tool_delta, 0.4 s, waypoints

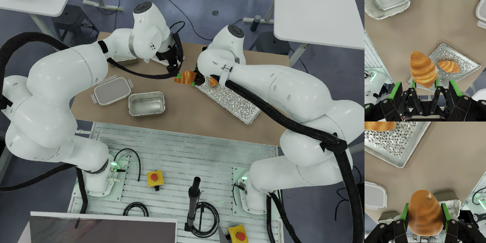R 74 888 599, -37 93 3, -11 -1 -99, 59. L 7 826 608, 38 93 -4, 11 0 99, 83. Camera 1060, 2 92 39, 100 -2 0

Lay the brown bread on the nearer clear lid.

R500500500500500500459 L504498564500500500500
